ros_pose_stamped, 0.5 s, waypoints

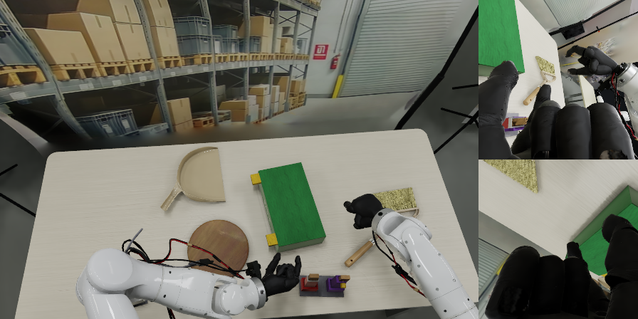R 470 -337 215, 0 31 -95, -100 -6 -2, 42, tips 5 -109 207, 11 -163 200, -3 -123 128, 10 -123 116, 29 -121 107. L 349 -103 238, 83 -25 -49, -28 -96 1, 41, tips -11 119 223, -8 167 206, -14 122 126, 0 125 114, 14 123 106. Camera 61 51 1369, 49 -2 -87, -7 -100 -1
right_pose: {position: {x: 0.4697, y: -0.3371, z: 0.2155}, orientation: {x: -0.720, y: 0.677, z: 0.106, w: 0.113}}
right_gripper: {position: 0.0416}
right_thumb: {thumb_x: 0.0051, thumb_y: -0.1093, thumb_z: 0.2071}
right_index: {index_x: 0.0114, index_y: -0.1633, index_z: 0.2004}
right_middle: {middle_x: -0.0033, middle_y: -0.1230, middle_z: 0.1278}
right_ring: {ring_x: 0.0098, ring_y: -0.1231, ring_z: 0.1163}
right_little: {little_x: 0.0293, little_y: -0.1209, little_z: 0.1072}
left_pose: {position: {x: 0.3489, y: -0.1026, z: 0.2379}, orientation: {x: 0.855, y: -0.120, z: 0.498, w: 0.075}}
left_gripper: {position: 0.0407}
left_thumb: {thumb_x: -0.0112, thumb_y: 0.1187, thumb_z: 0.2233}
left_index: {index_x: -0.0080, index_y: 0.1667, index_z: 0.2058}
left_middle: {middle_x: -0.0139, middle_y: 0.1224, middle_z: 0.1257}
left_ring: {ring_x: -0.0003, ring_y: 0.1250, ring_z: 0.1142}
left_little: {little_x: 0.0142, little_y: 0.1232, little_z: 0.1056}

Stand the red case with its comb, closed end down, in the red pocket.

right_pose: {position: {x: 0.4699, y: -0.3370, z: 0.2152}, orientation: {x: -0.720, y: 0.677, z: 0.106, w: 0.113}}
right_gripper: {position: 0.0441}
right_thumb: {thumb_x: 0.0053, thumb_y: -0.1091, thumb_z: 0.2071}
right_index: {index_x: 0.0114, index_y: -0.1631, index_z: 0.2003}
left_pose: {position: {x: 0.3675, y: -0.0747, z: 0.2444}, orientation: {x: 0.867, y: -0.146, z: 0.468, w: 0.085}}
left_gripper: {position: 0.0436}
left_thumb: {thumb_x: -0.0110, thumb_y: 0.1188, thumb_z: 0.2233}
left_index: {index_x: -0.0079, index_y: 0.1665, index_z: 0.2057}
